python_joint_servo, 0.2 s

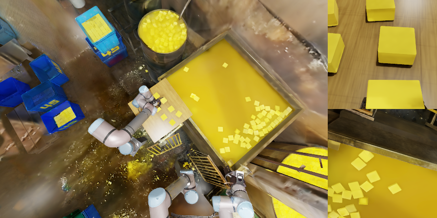R joints 44 -127 110 -94 -69 -40, 375 -409 1071, 49 0 -87, 2 100 1, 88. L joints 90 -77 115 -118 -125 -73, 466 333 750, -14 -56 -81, -97 23 1, 49. Camera 323 160 2077, 13 9 -99, 57 -82 0
right.servo_j([0.770, -2.215, 1.924, -1.645, -1.212, -0.698])
right.gripper.move(0.088)
left.servo_j([1.573, -1.337, 2.005, -2.060, -2.176, -1.270])
left.gripper.move(0.049)

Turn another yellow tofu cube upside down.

left.servo_j([1.625, -1.282, 1.979, -2.004, -2.287, -1.173])
left.gripper.move(0.048)
